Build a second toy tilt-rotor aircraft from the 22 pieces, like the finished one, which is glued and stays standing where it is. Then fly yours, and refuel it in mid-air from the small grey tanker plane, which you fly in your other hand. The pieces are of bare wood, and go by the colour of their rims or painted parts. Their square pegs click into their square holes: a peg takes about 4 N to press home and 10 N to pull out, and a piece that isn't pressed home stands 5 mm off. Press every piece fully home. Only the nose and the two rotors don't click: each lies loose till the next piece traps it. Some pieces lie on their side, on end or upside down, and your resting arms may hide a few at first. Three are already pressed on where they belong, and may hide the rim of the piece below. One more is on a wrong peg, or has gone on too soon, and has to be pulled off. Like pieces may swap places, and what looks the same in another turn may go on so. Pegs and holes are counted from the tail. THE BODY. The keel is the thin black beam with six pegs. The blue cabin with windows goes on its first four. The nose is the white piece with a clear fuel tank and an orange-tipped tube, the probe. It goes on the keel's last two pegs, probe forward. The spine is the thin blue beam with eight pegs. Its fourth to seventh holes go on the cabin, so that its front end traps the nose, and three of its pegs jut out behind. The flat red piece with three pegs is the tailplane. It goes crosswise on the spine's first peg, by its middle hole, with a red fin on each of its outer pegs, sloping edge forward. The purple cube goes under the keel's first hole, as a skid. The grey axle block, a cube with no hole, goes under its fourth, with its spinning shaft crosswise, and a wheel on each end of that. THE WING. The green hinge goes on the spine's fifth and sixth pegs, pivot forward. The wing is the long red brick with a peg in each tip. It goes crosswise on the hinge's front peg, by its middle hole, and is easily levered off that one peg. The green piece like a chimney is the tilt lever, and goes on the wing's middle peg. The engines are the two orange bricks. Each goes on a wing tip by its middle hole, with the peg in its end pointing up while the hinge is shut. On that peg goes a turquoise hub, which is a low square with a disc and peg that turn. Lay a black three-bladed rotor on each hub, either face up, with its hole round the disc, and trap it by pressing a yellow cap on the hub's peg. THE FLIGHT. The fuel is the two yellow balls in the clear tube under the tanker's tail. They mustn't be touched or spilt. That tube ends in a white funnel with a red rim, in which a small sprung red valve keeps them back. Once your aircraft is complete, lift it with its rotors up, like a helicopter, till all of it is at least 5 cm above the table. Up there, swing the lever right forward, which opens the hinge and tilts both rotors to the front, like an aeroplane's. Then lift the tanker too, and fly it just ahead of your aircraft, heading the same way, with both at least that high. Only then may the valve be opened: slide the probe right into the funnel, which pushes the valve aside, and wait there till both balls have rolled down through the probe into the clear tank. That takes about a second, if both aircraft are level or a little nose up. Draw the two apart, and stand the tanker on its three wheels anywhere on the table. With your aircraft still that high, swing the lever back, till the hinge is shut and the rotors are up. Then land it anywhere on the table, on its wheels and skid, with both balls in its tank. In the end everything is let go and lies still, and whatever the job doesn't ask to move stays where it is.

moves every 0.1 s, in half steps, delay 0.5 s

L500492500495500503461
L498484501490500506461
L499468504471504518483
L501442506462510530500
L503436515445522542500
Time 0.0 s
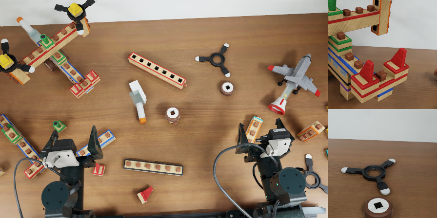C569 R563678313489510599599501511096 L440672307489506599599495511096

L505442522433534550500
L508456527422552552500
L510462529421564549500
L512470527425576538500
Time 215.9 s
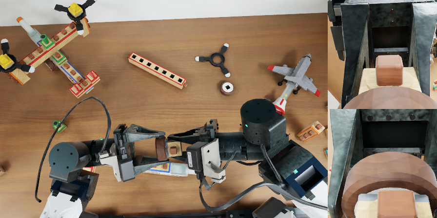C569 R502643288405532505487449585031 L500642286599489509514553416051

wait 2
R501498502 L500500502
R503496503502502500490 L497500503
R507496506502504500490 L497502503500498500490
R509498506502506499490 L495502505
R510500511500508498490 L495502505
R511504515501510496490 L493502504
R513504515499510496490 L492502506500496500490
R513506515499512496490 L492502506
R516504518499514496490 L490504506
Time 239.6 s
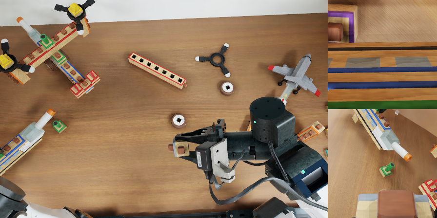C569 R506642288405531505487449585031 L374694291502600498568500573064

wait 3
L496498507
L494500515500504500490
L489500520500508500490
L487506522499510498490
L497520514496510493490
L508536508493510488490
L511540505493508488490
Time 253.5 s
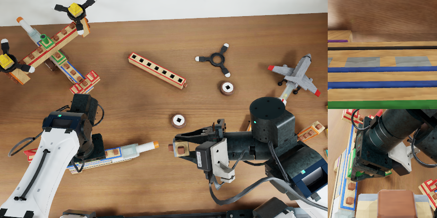C569 R506642288405531505487449585031 L443700295485599493595516525064

L488508505500502508490
L486508505500502508490
L486508505500502508490
L486508505500502508490
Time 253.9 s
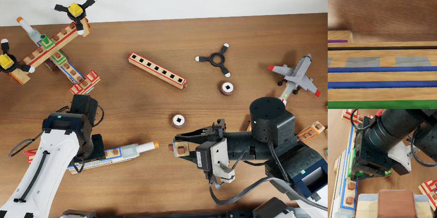C569 R506642288405531505487449585031 L443700294485599494595516525064

L488508505500502508490
L488508505500502510490
L488508505500502510490
L486508505500502508490
L486508505498502508490
L486508505498504508490
L488508505498504508524
L488508505498504508524
L489508502498504508520
L484504488493504511500
L486500490494502509500
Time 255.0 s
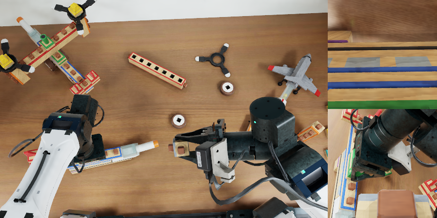C569 R506642288405531505487449585031 L443700295485599494595516526064

L486500490494502509500
L496482499501500504500
L505462505504500499500
L508430516509498498500
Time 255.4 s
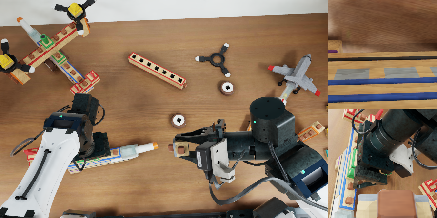C569 R506642288405531505487449585031 L443701297485599496595515526086

L517402533516498493500
L521406532519498490500
L523424516513496489500
L521450499507496489500
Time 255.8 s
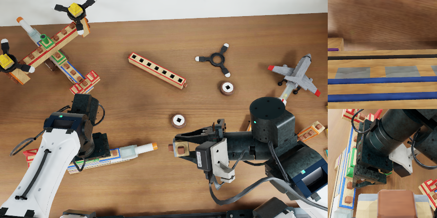C569 R506642288405531505487449585031 L442700295483598493595518525086

L523464499507496489500
L522472503509494488500
L522474509511494488500
L522474513513494489500
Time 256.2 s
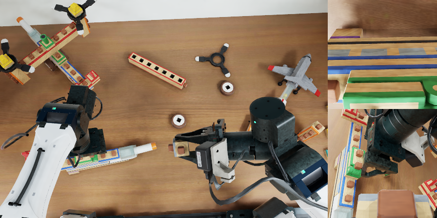C569 R506642288405531505487449585031 L441690296480598493595521524087

L522476513513494487500
L522476513513494487500
L523476514513494487500
L522480511511496488500
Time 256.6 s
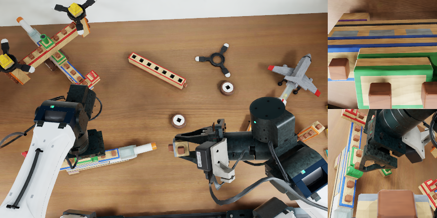C569 R506642288405531505487449585031 L441688294479597489595522523087

L517488506506498491500
L510496500501498494500
L506498499
hold
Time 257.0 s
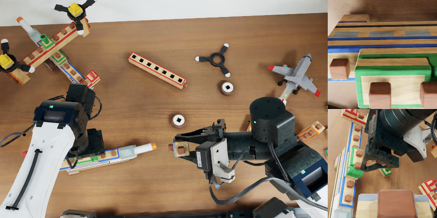C569 R506642288405531505487449585031 L442686295481598492595521525087

hold
hold
hold
L501490506502500500500
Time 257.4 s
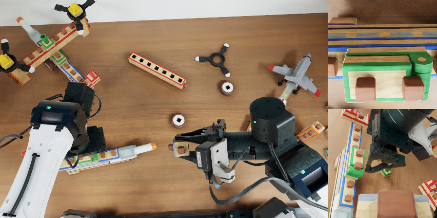C569 R506642288405531505487449585031 L444685295485599494595516526087

L503480513504500499500
L507480512502508500500
L511486505496514501500
L518496500489538502470
L522502503484562500470
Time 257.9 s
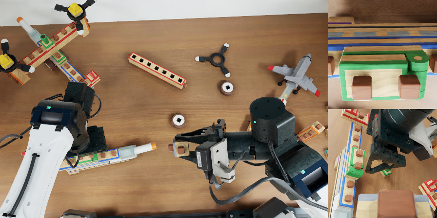C569 R506642288405531505487449585031 L444684296485599495595516526087

L527508506479588501486
L531510507477606501500
L534508506475620500500
L532508505473626500500
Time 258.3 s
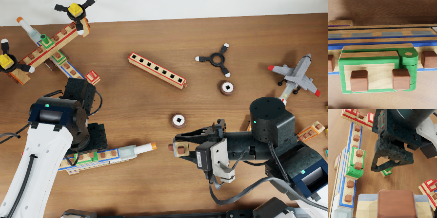C569 R506642288405531505487449585031 L446680297485599497597515521071

L529508507475626502500
L525510506475624502500
L519508505477610503500
L514508503479598503500
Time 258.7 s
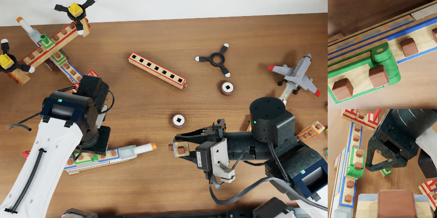C569 R506642288405531505487449585031 L453680297484599496595514474057

L507508504483578504500
L503508503485564503500
L498508501487546503500
L496508501489536504500
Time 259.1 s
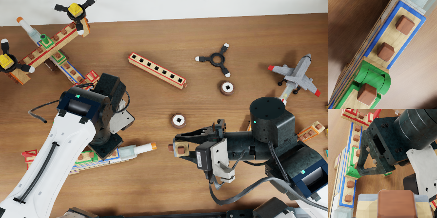C569 R506642288405531505487449585031 L459680298483599497569509428057

L496510501491524504500
L497510503493516504500
L497510503493512504500
L497510503495508505500
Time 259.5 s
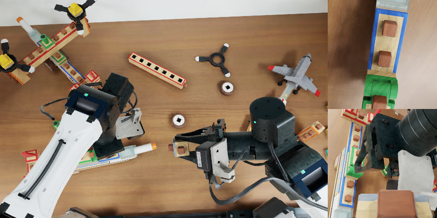C569 R506642288405531505487449585031 L461680297482598497535504407057

L498508501495506505500
L496508501495506505500
L498508501495504503500
L498504501
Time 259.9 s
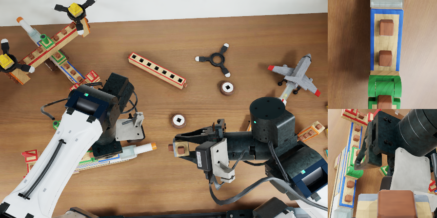C569 R506642288405531505487449585031 L461680297482598497528502404057

hold
hold
hold
L488508497500496500500
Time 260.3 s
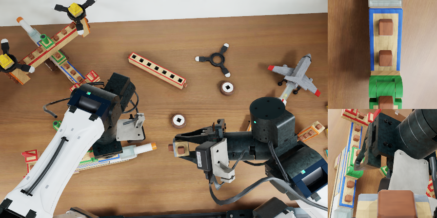C569 R506642288405531505487449585031 L461681297481598496526501403057

L479514493498494500500
L462530485498494501500
L449546474496494501500
L456540479
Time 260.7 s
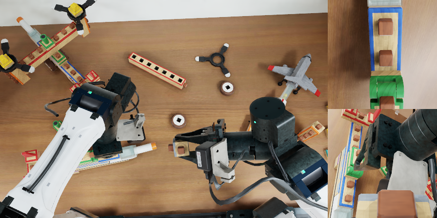C569 R506642288405531505487449585031 L461681297480598495525500403057

L468528488502504499500
L484516498504506499500
L490510500504506499500
L490520491502504500500
L487536478496500501500
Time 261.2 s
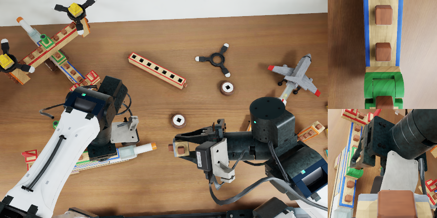C569 R506642288405531505487449585031 L455687295479597492528498404057

L483560469491498502500
L482578471491498502500
L484578480496498501500
L487574487
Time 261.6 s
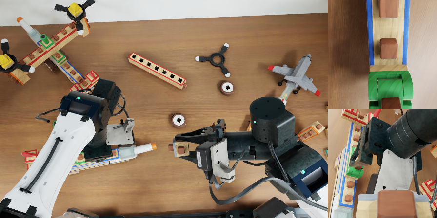C569 R506642288405531505487449585031 L454688296480598494525499403057

L490562491498498500500
L490554489
L491544488498498500500
L491540488
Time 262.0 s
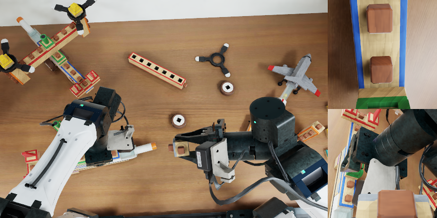C569 R506642288405531505487449585031 L452697294479597492524497403057

L494530492500498500500
L496522499502498499500
L495516497
L494516490
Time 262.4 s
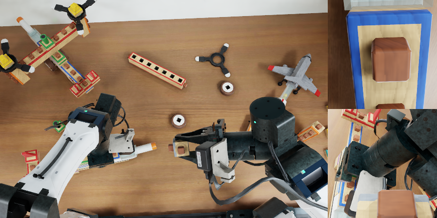C569 R506642288405531505487449585031 L452707295479598494524499403057

L493514486
L493514486
L493514486
L495514486
